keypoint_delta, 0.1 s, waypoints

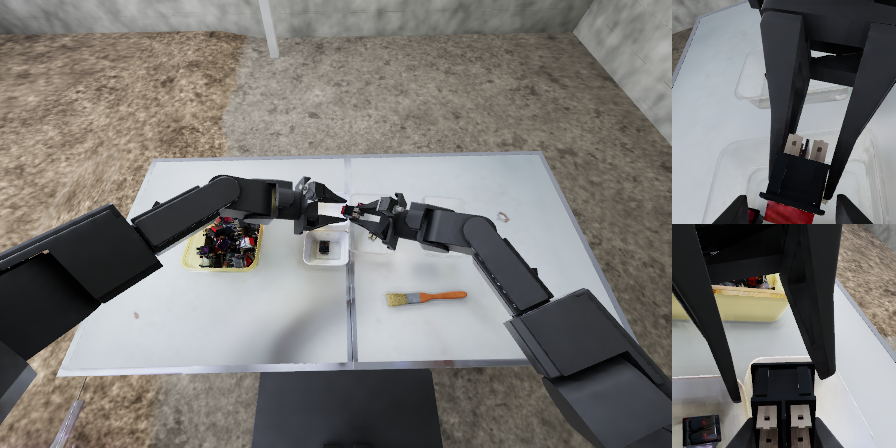R 40 485 297, -88 29 38, 29 -30 91, 23. L 7 471 300, 91 39 13, 1 29 -96, 36. Base. Camera 640, -1 87 49, 100 1 0

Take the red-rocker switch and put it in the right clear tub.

R500501499503502503500505495 L498500500500501494499500503 B500500500
